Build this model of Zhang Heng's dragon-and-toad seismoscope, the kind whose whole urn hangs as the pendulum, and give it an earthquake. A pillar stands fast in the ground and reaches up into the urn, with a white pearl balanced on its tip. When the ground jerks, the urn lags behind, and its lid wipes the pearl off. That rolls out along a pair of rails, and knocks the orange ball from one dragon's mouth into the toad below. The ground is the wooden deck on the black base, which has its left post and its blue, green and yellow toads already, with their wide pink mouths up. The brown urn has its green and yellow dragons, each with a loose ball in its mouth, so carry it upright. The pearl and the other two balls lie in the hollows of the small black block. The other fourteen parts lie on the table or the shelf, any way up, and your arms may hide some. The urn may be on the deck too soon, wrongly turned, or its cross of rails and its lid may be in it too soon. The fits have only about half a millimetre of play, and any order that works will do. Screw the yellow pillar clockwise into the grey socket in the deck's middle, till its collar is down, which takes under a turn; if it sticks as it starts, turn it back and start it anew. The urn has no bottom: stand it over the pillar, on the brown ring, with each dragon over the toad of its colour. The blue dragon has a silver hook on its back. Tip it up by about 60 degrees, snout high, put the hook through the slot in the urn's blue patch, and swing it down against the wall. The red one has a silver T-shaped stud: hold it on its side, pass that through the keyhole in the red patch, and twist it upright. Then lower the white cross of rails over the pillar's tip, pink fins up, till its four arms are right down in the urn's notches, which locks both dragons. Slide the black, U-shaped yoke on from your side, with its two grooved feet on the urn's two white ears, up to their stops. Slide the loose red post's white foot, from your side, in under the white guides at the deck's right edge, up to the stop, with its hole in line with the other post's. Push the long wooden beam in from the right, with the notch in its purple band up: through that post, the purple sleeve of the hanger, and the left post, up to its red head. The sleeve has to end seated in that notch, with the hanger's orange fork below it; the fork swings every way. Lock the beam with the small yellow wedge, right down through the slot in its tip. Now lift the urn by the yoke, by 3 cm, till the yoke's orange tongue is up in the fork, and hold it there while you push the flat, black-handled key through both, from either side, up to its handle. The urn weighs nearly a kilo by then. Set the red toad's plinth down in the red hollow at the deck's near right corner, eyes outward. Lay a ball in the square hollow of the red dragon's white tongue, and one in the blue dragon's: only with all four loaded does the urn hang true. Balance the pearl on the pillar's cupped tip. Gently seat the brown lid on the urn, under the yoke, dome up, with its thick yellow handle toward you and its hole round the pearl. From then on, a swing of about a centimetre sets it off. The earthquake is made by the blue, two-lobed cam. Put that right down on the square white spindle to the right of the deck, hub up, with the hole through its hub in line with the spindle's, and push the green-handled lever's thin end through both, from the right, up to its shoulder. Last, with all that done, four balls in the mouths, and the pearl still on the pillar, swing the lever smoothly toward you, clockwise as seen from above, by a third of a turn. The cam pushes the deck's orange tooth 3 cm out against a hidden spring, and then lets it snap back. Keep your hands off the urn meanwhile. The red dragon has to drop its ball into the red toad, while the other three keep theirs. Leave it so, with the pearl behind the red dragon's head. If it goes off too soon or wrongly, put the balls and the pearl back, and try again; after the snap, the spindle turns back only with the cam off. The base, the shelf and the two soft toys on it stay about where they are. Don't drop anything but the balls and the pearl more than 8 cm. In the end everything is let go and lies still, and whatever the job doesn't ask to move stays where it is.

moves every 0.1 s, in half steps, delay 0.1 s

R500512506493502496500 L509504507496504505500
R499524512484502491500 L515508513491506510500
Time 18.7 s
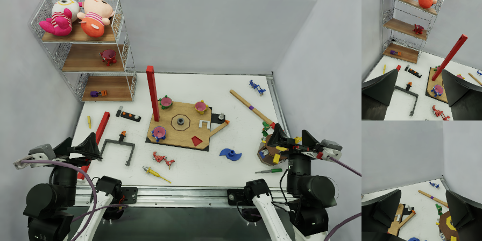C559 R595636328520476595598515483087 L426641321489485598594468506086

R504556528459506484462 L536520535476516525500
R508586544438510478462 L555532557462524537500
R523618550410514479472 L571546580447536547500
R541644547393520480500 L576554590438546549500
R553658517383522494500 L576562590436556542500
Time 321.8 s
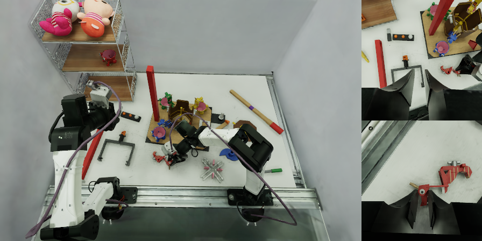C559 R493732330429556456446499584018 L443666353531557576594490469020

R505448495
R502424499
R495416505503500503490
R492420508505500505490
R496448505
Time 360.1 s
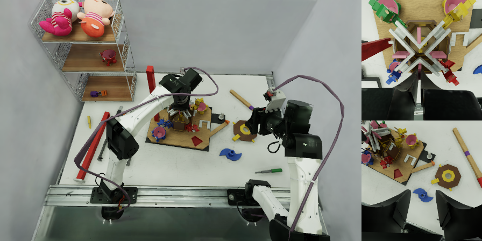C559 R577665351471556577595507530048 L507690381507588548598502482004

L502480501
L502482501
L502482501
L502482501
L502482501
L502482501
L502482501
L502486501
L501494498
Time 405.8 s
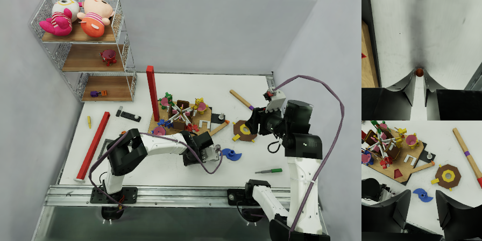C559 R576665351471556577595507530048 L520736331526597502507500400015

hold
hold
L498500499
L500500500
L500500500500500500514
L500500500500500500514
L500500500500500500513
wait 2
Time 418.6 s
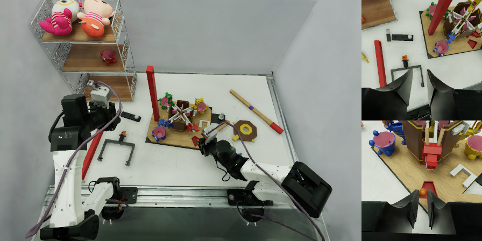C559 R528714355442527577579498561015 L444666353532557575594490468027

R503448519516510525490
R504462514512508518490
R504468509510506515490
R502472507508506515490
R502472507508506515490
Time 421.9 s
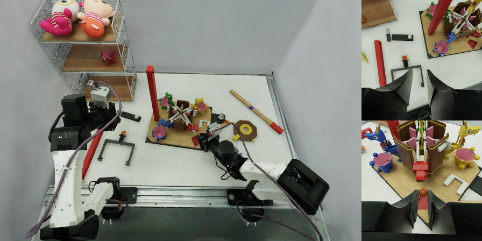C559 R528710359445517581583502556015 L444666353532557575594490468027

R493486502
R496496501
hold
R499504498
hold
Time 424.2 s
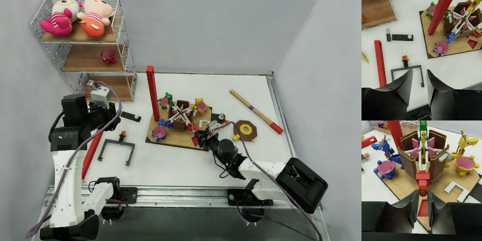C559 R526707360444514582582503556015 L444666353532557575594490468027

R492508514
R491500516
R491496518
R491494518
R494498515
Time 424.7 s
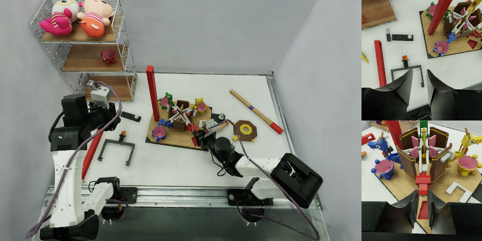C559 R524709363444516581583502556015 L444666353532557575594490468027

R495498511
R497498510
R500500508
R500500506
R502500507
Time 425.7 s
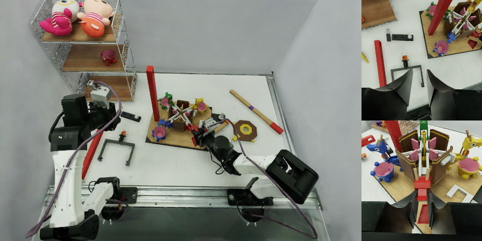C559 R523709364444515581582503557015 L444666353532557575594490468027

hold
hold
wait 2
L493508504500504508500
R500502500 L488516507499508518500
R500502500500500500514 L473548515494522542515
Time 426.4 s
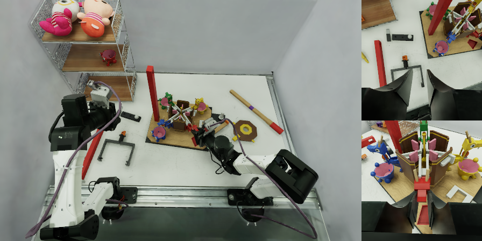C559 R523708364443514581582503557015 L444666354532558575594492467027

R500500500500500500505 L461574522489536561515
R503502497 L447608525479556581510
R504502495498502499500 L441628525470570593500
R513504483496502499500 L442636515463586595500
R523508471495502496500 L443630503459596594500
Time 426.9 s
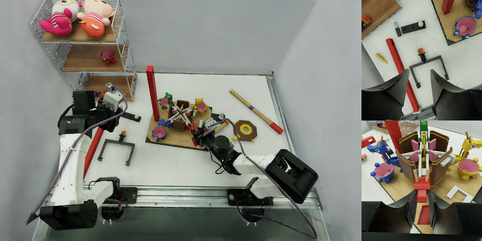C559 R523708364443514581582503557020 L436686360523579557578520440042

R536520452483502495500 L446614491459608586500
R548540441471502492500 L450606486457614579500
R559550452458506486500 L457604482454614568500
R566558467447508481500 L463602477452612559500
R578538497445512474500 L474592476459594542500
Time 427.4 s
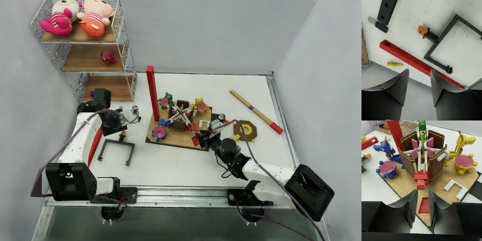C559 R531706359445520581583507555020 L428708360508597523517521404042

R584504519447514473500 L482584476464574531500
R594462520451512476500 L489562478474548518500
R604444507453508476500 L494544484483530510500
R615438476455506477500 L497522489490518506500
R617436454456502479500 L497510489493512504500
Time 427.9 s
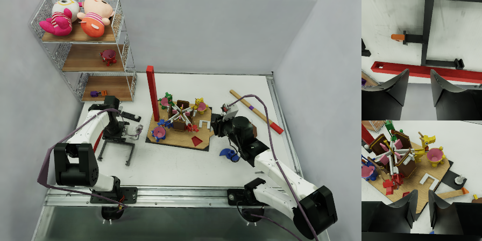C559 R550691369461540583592508540020 L426720358501600507487507401042

R610436425457500484500 L499506487493508504500
R603432407458500488500 L500504485493506502500
R584434395465498492500 L499506483491506502500
R569434388469498498500 L499504481491506502500
R542456404475498499500 L500504484491506502500
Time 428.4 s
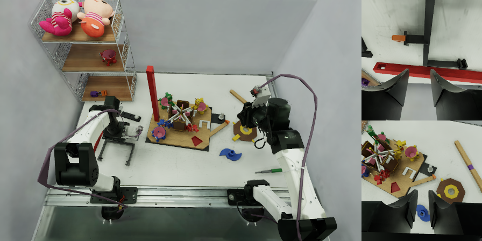C559 R573669362472550582595505530020 L426720359501600508485508401042

R522474421479496500500 L500502484491504502500
R499502444481494503500 L500502485491502502500
R491516458482492503500 L499502487
R490520470487494503500 L500500494
R490514476489494503500
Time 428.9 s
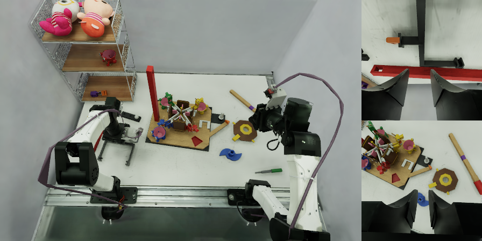C559 R577664354472554579596506529020 L425721357500600504483504402042

R491510481491496502500
R491508481493496502500
R494506486495498503500 L501498504
R494502490 L501498504
R495500495 L501498504
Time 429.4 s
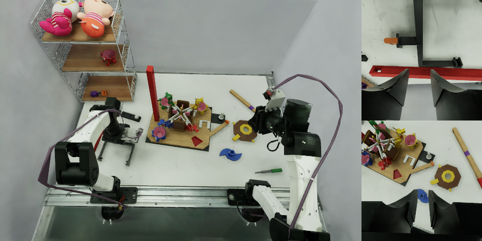C559 R577666352471557577595508530020 L426721356500600503483503402042

L499498504
L499498504
L499498504
L499498504
L500502506504498499500
L499506510
L501522513
L501540513505498497500
L500558508
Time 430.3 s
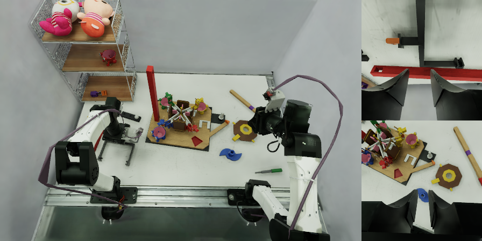C559 R576666352471557577595508530020 L426722358500600504483504402042

L499568502
L501560502502498499500
L501550504
L500534506503498497500
L499526504
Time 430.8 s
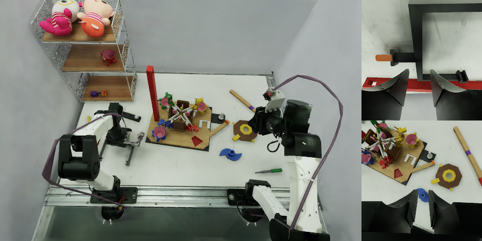C559 R576666352471557577595508530020 L426732356500600503483502402042

L501516502
L502512501
L501510496
L501510496
L502510494
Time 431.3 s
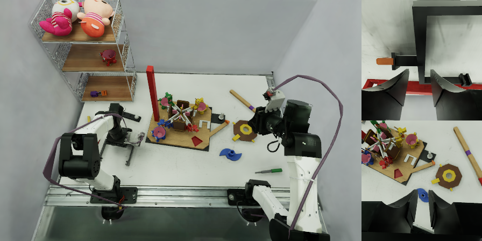C559 R576665352471557577595508530020 L426733358500600504483504402042

L502510494
L502508494
L502504499
hold
hold
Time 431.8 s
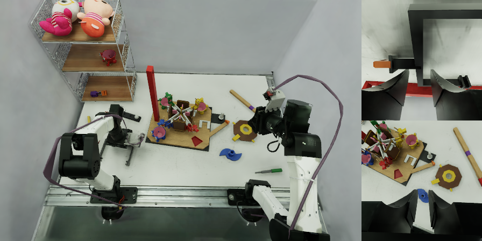C559 R576665352471556577595508530020 L426734357501600503483504402042

L500500500500500500460
L499500498500500500460
L499500498500500500473
L499500498500500500490
L499500498500500500490
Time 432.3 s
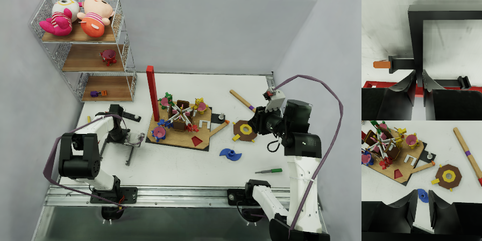C559 R576665352471556577595508530020 L426734357501600504483504401011

L499500498500500500490
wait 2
L501498498
L501494496498500501490
L500482492
L501470488494500500490
L501446490
L501424496
L501416513504500501490
L501422517508500500490
L502448509
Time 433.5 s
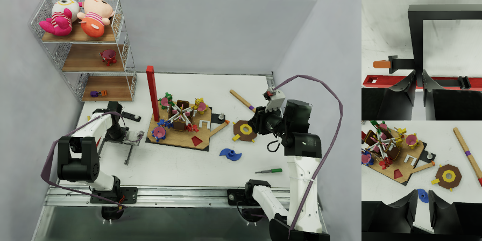C559 R576665352471556577595508530020 L426726356501600503483503401011

L501466504
L500474506
L501476511
L501476513
L500476515
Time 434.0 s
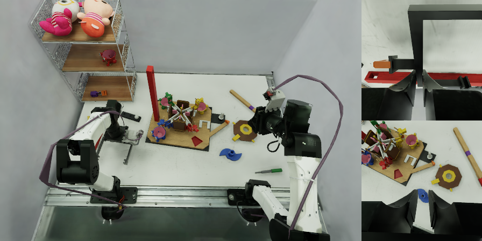C559 R576665352471556577595508530020 L426724355501600501483501401011

L501478513
L500486506
L500494500
hold
hold
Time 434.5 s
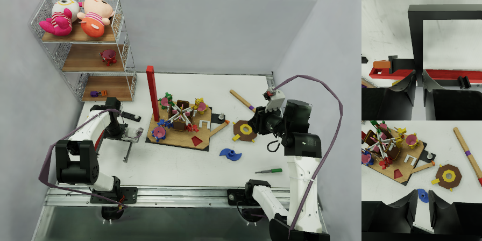C559 R576665352471557577595508530020 L426722357501600503483503401011

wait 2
L502492509507502506490
L501486517510504509490
L514460539526510518490
L525438559540516526490
L551404579560520529490
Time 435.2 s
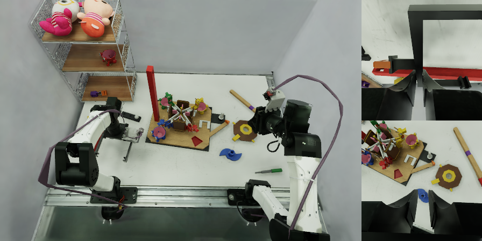C559 R576665352471557577595508530020 L428718359497600509479508403011

L565380587572522531490
L575362579580518525490
L579352572584514518490
L578346555585508509490
L579338545585506501490
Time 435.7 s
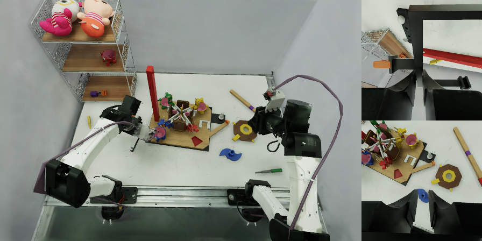C559 R577665352471557577595508530020 L445696368492586550458542420011

L586334535588502490490
L592330528591500478490
L602334529590498467490
L609336533589496458490
L615340541585492449490
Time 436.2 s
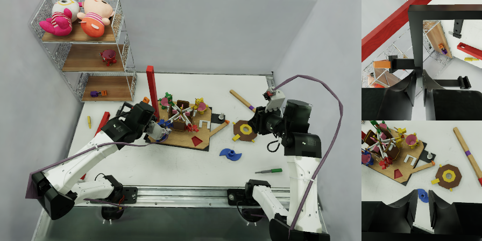C559 R577665352471557577595508530020 L465671369506556582455575452011

L620340544582492444490
L624350539576490436490
L627358529571490431490
L616404522563490432490
L606448522554492434490
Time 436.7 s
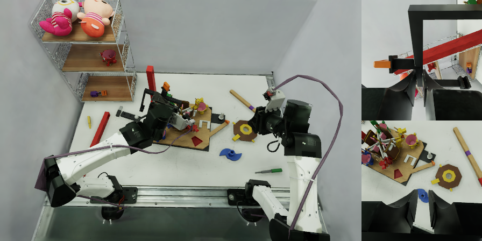C559 R577665352471557577595508530020 L490654374519520596478596484011

L577512522539490449490
L554568522527492462490
L529580514517492476490
L517564507513494483490
L504520499513494483490
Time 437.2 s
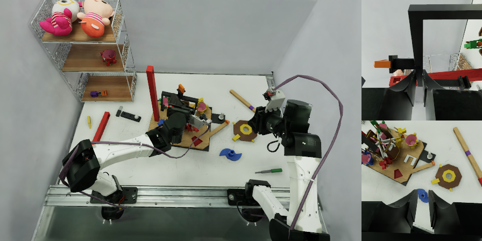C559 R577665352471557577595508530020 L502667379520507598491599494011

L499492496514496481490
L497488495513496485490
L499494496510496488490
L497500495508496492490
L497502495506496493490
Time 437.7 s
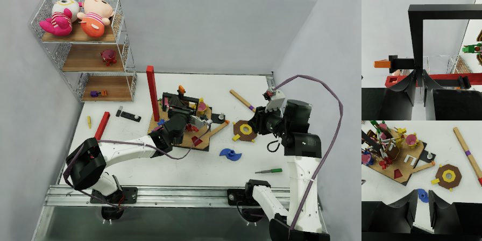C559 R577665352471557577595508530020 L502665379519503598497600498011

L499502496505496495490
L501498498504498495490
L500494500504498493490
L500492500504500495490
L500494500
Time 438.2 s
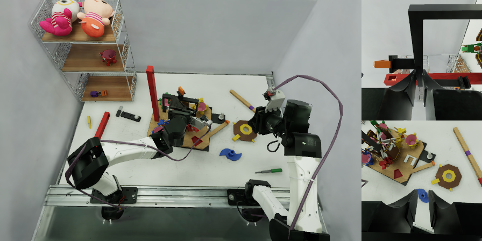C559 R577665352471557577595508530020 L502666378518500598499600500011

hold
hold
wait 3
L500504500500500500490
L500510500
L498514499
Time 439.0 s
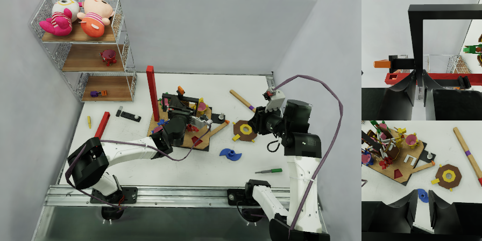C559 R577665352471557577595508530020 L502666378518500598499600501011

L501520498501500498490
L501520498
L501520498
L503520497
L503518497502500494490
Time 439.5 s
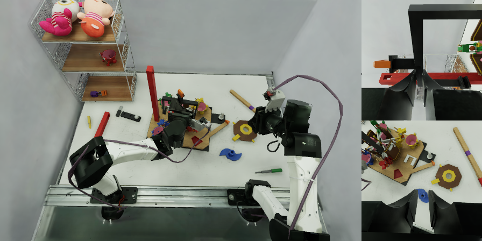C559 R577665352471557577595508530020 L501671378518501598498600500011

L503516497502500494490
L501512498
L499506498
hold
hold
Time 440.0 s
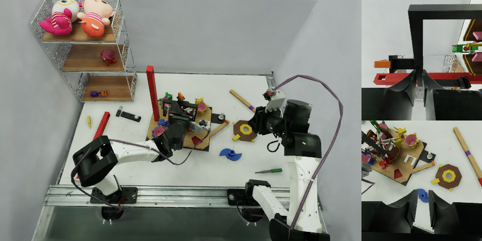C559 R577665352471557577595508530020 L502675378518501598498600500011

L500496500
hold
hold
hold
hold
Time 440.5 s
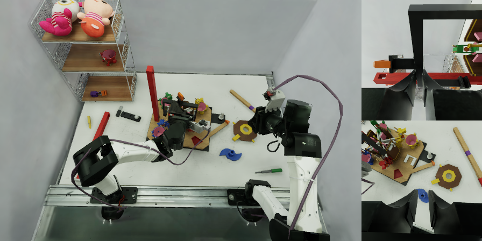C559 R577665352471557577595508530020 L502674378518499598499600501011

hold
L501502498
L501506498
L501510496
L501518496
L501522498
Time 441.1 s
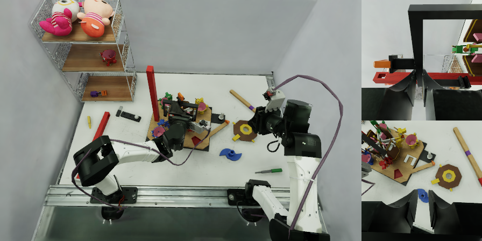C559 R577665352471557577595508530020 L502675377518499598500600501011

L501524498
L498522499
L498520499
L498518499
L498512499
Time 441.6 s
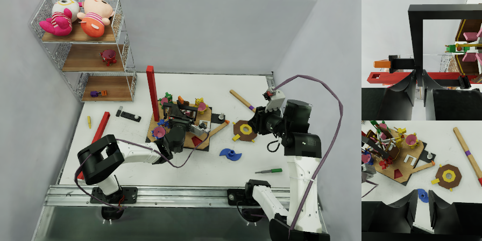C559 R577665352471557577595508530020 L502680377518500598499600500011

L498508499
hold
hold
hold
hold
